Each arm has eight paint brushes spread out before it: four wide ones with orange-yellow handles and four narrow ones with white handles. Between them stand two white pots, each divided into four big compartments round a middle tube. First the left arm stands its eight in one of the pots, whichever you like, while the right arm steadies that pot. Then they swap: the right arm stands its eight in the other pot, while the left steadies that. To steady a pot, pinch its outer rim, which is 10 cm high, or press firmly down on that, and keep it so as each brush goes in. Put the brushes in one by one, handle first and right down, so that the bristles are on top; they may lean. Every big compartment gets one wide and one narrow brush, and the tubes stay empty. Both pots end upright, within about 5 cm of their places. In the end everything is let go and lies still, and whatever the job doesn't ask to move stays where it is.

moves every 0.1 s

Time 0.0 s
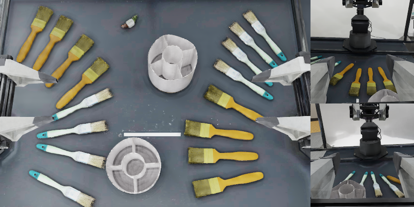C573 R540619287400491497497504600063 L457625288600497502502494400062

R493512495500498497460 L502511494501502503500
R485525491501497494460 L504522489501504506500
R480533487501496492460 L506530484501506508500
R486522489501496495471 L504521488501505506500
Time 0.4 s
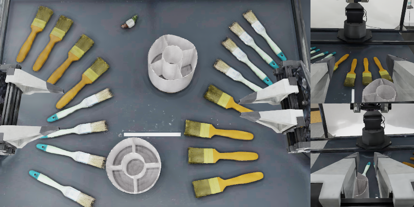C573 R535627285400498494494504600009 L458632285600503498498495400062

R486522489501496495484 L504521488502505506500
R484526489501496494500 L505525486502505507500
R481533486501496493500 L506530483502506508500
R487521489501497496500 L504521488501504505500
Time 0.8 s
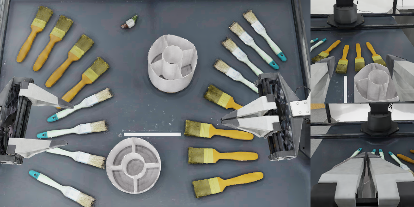C573 R530636282401505491491504600000 L460640281599511493493496400062

R487521488501497496500 L504521489502504505500
R484525488502497494500 L505524487503505506500
R481531485502496493500 L505530483503506508500
R486515489501497497500 L503520488502504505500
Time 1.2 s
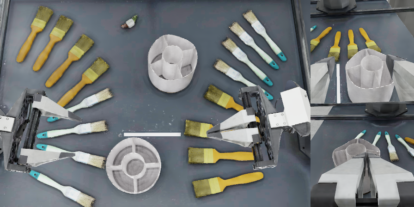C573 R524649278402517488488503599000 L462649276597520488488498401062

R484513489502497498500 L503520488502504505500
R481517487502496497500 L504525487503505506500
R479521485502496496500 L505528485503506507500
R484512488502497498500 L503520488502504505500
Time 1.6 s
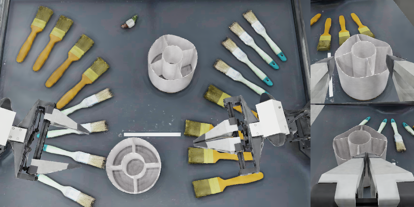C573 R519658275404524485485502599000 L463658272595528484483500401062

R486508489501498499500 L501509494501502502500
R487507491501498499500 L501501497
R487506491501498499500
R489504492 L500498499
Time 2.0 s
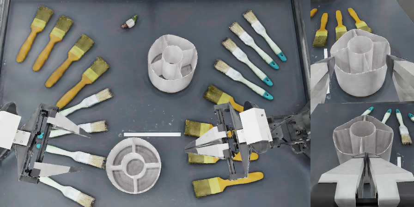C573 R516664273406529484484502599000 L463660272594530483482499402062

R491501492501498501500 L500498499
R492498493 L500498499
R492497494501498501500 L500498499
R492496494 L500498499
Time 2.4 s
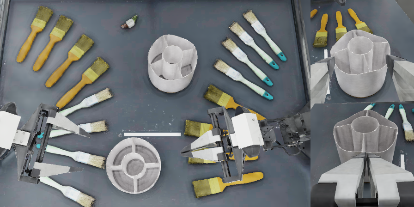C573 R514667272407531483483502599000 L463659271594530483482500402062

R493497494501499501500
R493498494
R494495494
R496492496500499503500
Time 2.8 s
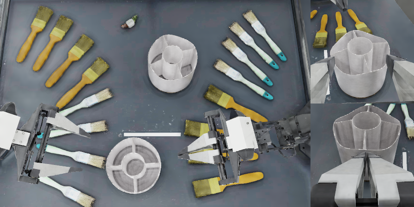C573 R513669271407533483483501599000 L463659271594529483482500402062

R497490496500498503500
R497490496500498503500
R496489498500499503500
R496490499
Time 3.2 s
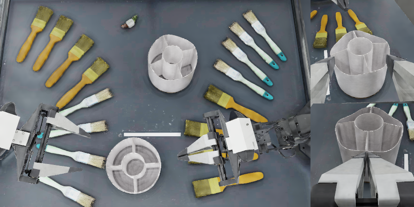C573 R512669270407533482481501598000 L463659271594529482482500402062

R498491499
R499493500
R499495500
R499497499
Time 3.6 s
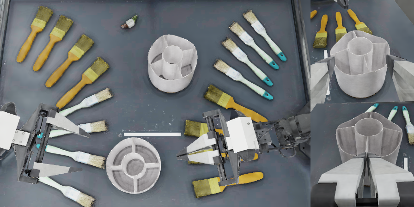C573 R512667270407531482481501598000 L463659271594529482482500402062

hold
hold
hold
R492504493500499503500 L498506504501499508485
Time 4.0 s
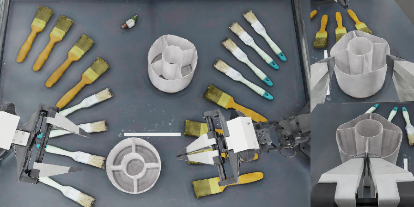C573 R511667270406530482482501598000 L463660271594531482482500402059

R483508486499497506500 L496512508502497516485
R479513478499495507500 L495515511502496521492
R478515477499495507500 L494515513502495522500
R478515476499495507500 L494514513502494522500
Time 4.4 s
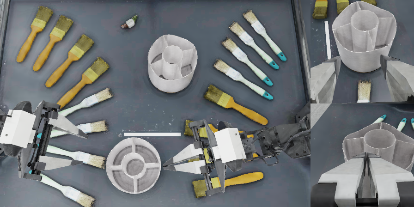C573 R504670264405522478478500597000 L461665274584553486485499401048

R478514476498496508500 L494514513502494522500
R482515479498496507500 L495513513502494522500
R485516483498497505500 L495515513502494522500
R492515490499498503500 L494516513501494523500
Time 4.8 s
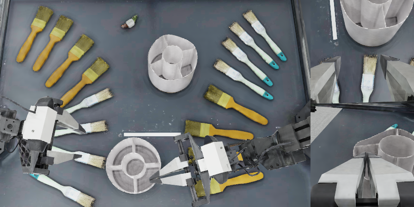C573 R497675258404513474474500597000 L458671278567574492491497400048

R497514494 L494516513501494523500
R502513496500499499500 L494515513501494523500
R503513498500499497500 L494515513501494522500
R504514499501499496500 L494515513500493522500
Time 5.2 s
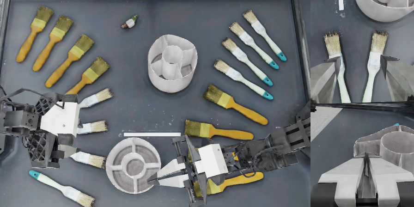C573 R496677257404512474474500597000 L455676282544590497498497400048

R506518499501499494500 L494515512500493522500
R507521501501499493500 L493515512499493523500
R508524502502499492500 L493514512499492523500
R509527502502499491500 L493514513499492522500
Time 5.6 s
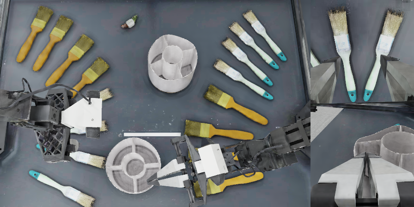C573 R496677257404512473473500596000 L453682286518598498506497400048

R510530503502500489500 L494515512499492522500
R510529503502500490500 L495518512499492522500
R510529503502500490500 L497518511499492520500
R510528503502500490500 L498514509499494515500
